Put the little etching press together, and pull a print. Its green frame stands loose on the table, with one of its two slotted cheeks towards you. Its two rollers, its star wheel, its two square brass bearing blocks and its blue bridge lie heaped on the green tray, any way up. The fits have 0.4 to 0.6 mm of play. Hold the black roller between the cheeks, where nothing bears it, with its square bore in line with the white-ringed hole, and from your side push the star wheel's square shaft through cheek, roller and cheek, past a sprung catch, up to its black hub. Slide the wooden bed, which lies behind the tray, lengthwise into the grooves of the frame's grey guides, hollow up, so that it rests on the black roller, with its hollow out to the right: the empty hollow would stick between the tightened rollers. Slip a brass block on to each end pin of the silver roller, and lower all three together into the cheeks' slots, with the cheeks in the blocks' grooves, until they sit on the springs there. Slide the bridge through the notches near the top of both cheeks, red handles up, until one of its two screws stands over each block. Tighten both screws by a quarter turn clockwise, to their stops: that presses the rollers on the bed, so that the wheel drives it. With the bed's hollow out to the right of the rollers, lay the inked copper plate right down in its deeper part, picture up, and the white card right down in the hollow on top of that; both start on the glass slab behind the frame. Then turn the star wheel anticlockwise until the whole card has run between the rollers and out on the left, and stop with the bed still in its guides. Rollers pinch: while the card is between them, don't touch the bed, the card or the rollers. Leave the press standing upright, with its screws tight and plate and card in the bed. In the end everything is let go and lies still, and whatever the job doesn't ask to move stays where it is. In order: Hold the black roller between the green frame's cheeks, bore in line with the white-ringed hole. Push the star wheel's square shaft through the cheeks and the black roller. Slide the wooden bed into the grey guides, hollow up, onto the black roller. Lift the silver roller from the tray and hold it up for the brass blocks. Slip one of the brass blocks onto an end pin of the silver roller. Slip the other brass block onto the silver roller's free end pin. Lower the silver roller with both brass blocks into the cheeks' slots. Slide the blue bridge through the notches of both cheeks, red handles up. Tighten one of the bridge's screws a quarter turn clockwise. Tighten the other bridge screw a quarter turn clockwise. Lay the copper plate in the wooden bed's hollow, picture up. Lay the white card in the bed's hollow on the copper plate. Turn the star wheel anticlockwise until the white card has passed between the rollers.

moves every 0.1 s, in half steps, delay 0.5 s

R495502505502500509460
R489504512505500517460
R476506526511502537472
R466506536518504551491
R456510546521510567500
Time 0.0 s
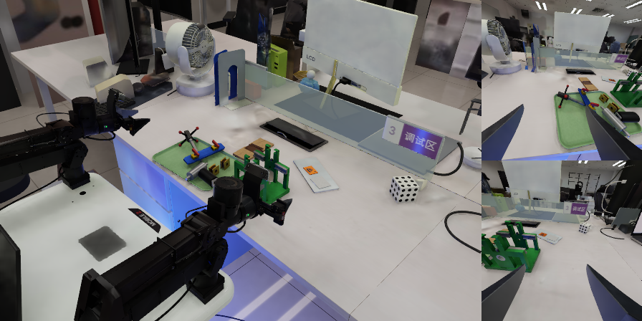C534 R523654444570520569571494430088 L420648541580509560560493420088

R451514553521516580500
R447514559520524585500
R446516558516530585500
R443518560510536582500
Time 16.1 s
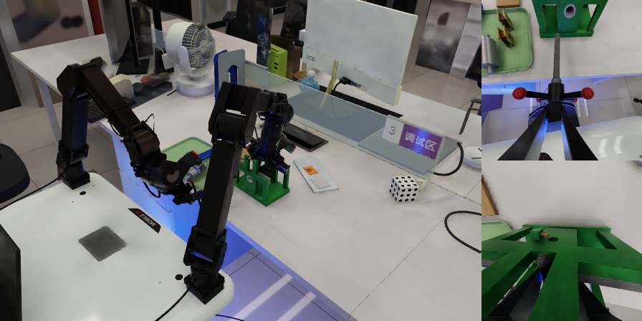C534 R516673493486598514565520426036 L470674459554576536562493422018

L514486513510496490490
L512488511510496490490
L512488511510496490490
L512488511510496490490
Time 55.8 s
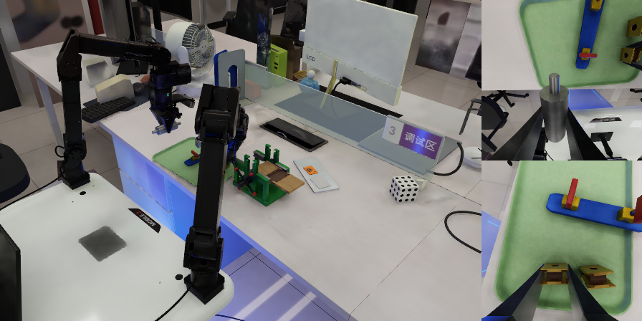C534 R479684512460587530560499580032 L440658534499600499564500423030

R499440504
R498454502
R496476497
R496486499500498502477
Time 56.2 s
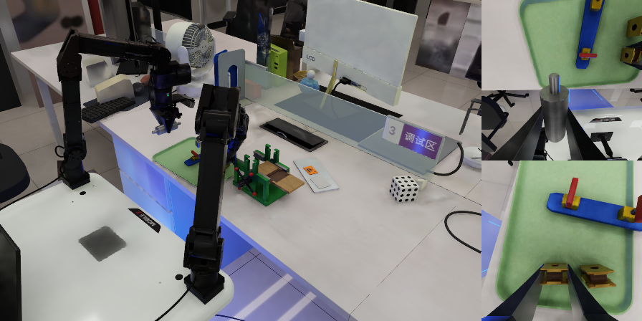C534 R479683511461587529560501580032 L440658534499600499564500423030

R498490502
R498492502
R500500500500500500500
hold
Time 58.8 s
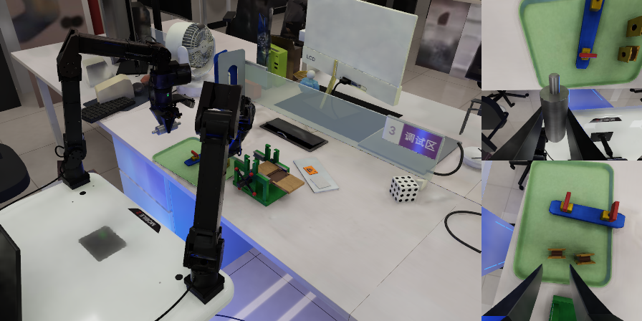C534 R482674510460586531560500580037 L440658534499600499564500423030

R497524505
R500518502
R500514500
R502512498
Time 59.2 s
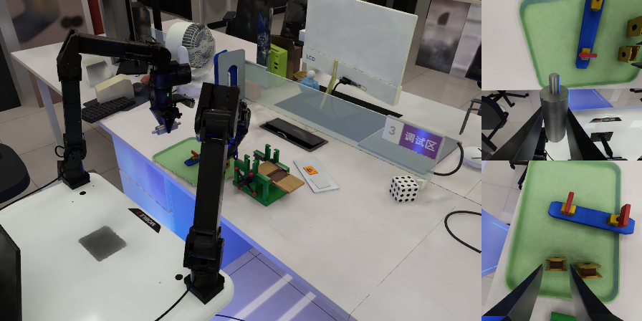C534 R478680512459586531559499581037 L440658534499600499564500423030

R502512498
R502512498
R502512498496502497462
R502508498498500498462
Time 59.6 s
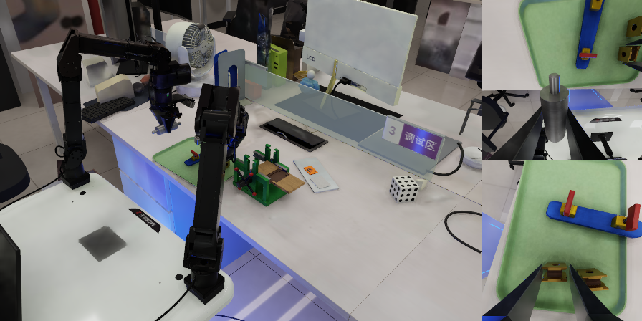C534 R478682514459586531559499581037 L440658534499600499564500423030

R502506500498500498469
R500504500498500498469
R502504498498500498469
R502496498
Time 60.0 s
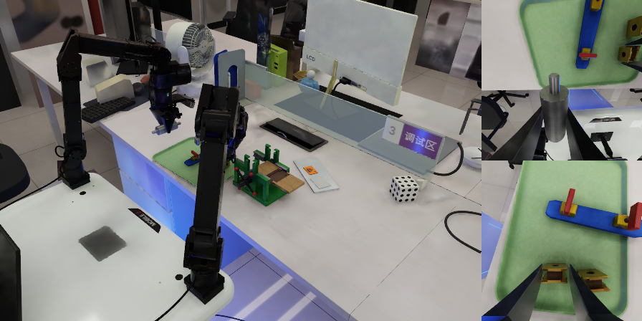C534 R478683513459586531560499580032 L440658534499600499564500423030

R502488498
R501466496
R500446498
R498442502
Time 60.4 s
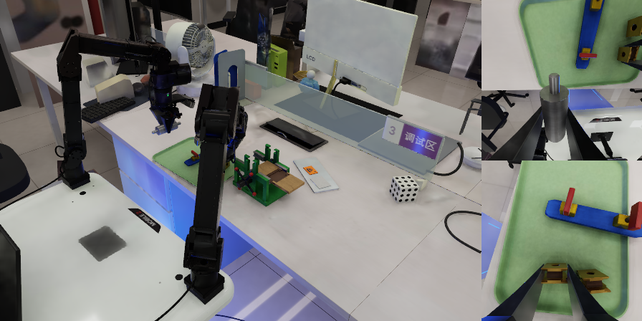C534 R477683514459586531560499580032 L440658534499600499564500423030

R495448503
R494468499
R494478499
R495480503
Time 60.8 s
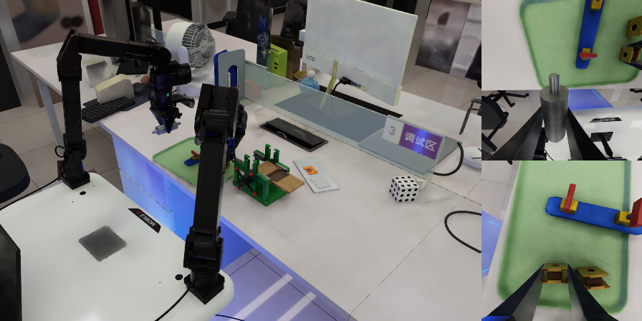C534 R478681513461588528560500580032 L440658534499600499564500423030

R497480504
R495482503
R495486503
R495492503
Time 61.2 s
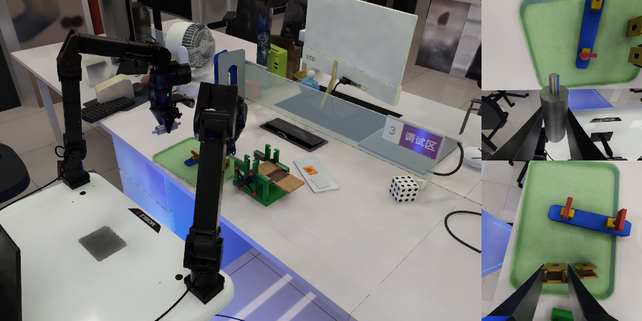C534 R478676513461588528560500580032 L440658534499600499564500423030

R498494502
R498496500
hold
hold
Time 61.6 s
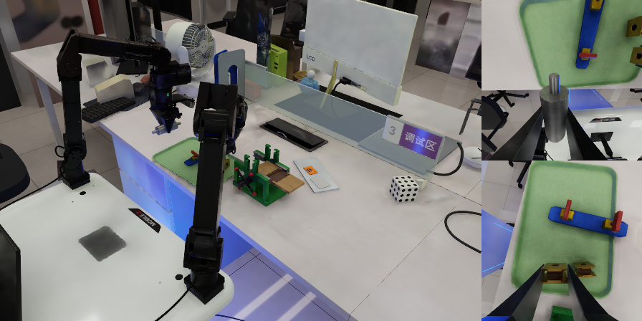C534 R478675513461587529560499580032 L440658534499600499564500423030

hold
hold
R503488495500504500490
R506476489500508500490
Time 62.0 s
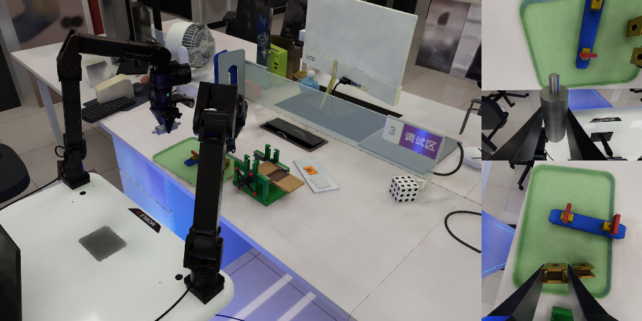C534 R478674513460587530560500580032 L440658534499600499564500423030

R494478480505536503490
R479490473511562506490
R454496487519580518490
R440494506527588528490
R431486517532588543490
R429478520535584552490
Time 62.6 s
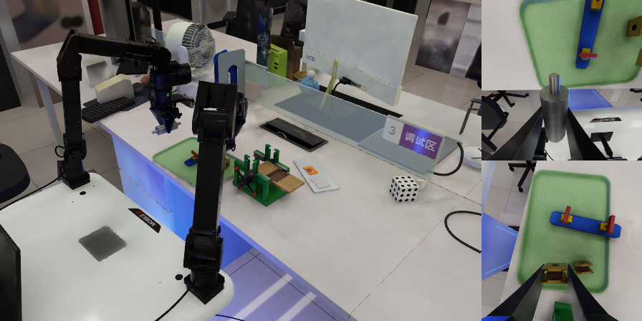C534 R477670510462586534566500575032 L440658534499600499564500423030

R427466526535576562490
R427458526535570568490
R429452527536564575490
R430450525535558580490
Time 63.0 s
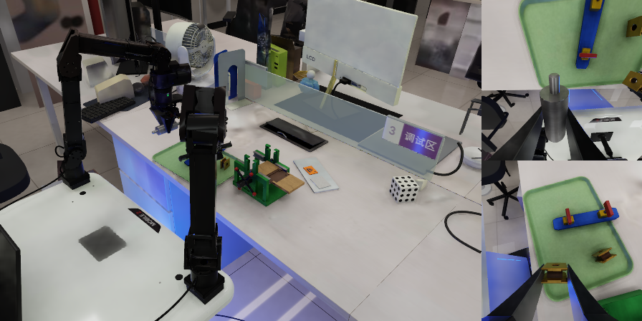C534 R465672505472576558593506537032 L440658534499600499564500423030

R434450524532550586490
R435448522531546590490
R440446523528540593490
R442448523528534597490
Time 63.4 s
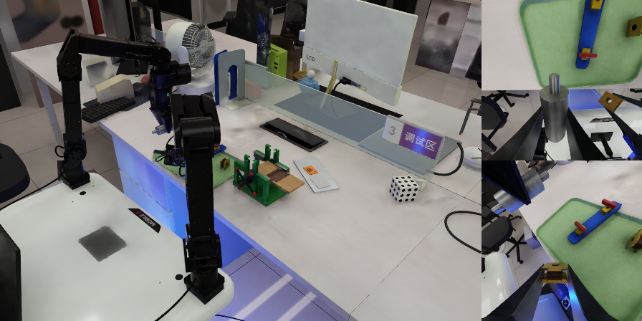C534 R448667507475554581592540502032 L440658534499600499564500423030

R453452533526528595490
R458458537523522590490
R484472548517516567490
R503484556514512544490
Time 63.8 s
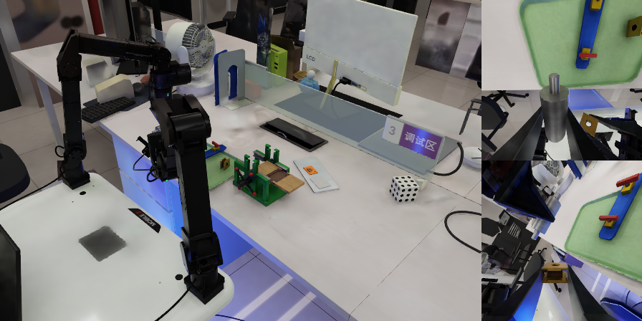C534 R433661510476528593558581491032 L440658534499600499564500423030

R520492545508508522490
R527494528504506509490
R518492512503504505490
R509496506
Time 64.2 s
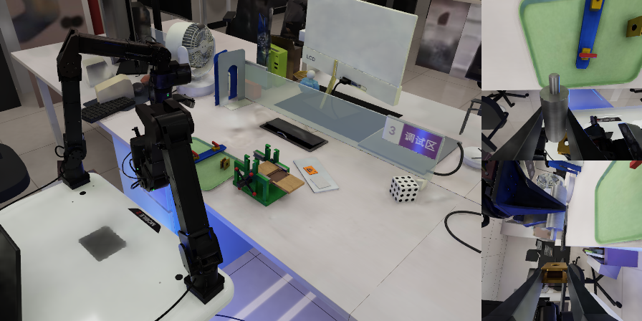C534 R423656517478506597510599496032 L440658534499600499564500423030

R505498503
R506496501
R506498501
R508498502
